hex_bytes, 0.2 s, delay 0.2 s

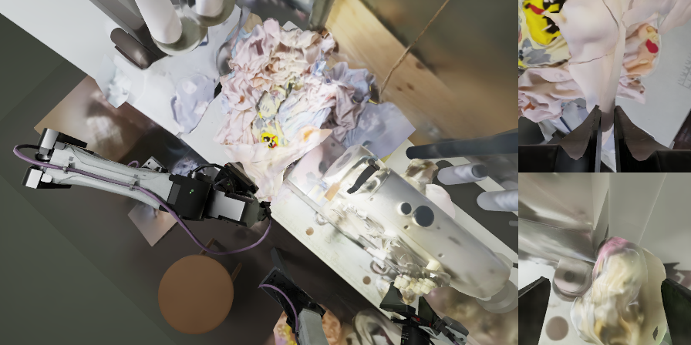R 418 692 -245, 41 38 83, 89 2 -45, 82. L -47 651 98, 43 80 41, -50 59 -63, 9. Camera 806, 1 99 13, 100 -1 0

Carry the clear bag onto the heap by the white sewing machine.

7C881381680080080011880373379187B7F7801FFF
